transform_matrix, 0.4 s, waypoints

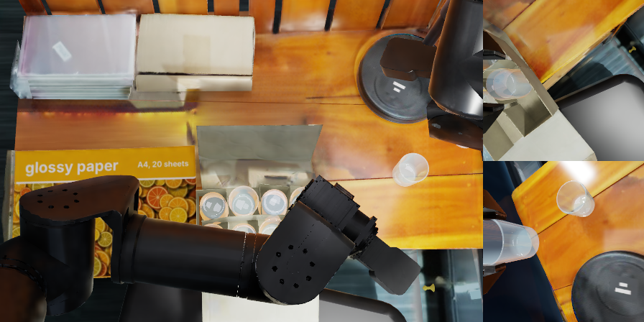R 436 -293 164, -12 -35 -93, 94 -34 0, 43. L 263 -62 101, 1 -1 -100, -83 56 -1, 48. Camera 156 39 990, 23 2 -97, 9 -100 0
right matrix: 0.313 0.942 -0.120 0.436 0.876 -0.335 -0.348 -0.293 -0.368 0.004 -0.930 0.164; gripper: 0.043
left matrix: -0.558 -0.830 0.008 0.263 -0.830 0.558 -0.013 -0.062 0.006 -0.014 -1.000 0.101; gripper: 0.048

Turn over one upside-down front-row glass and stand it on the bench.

right matrix: 0.311 0.942 -0.129 0.434 0.875 -0.336 -0.349 -0.297 -0.372 -0.004 -0.928 0.089; gripper: 0.030
left matrix: -0.561 -0.828 0.002 0.261 -0.828 0.561 -0.006 -0.059 0.004 -0.005 -1.000 0.085; gripper: 0.049
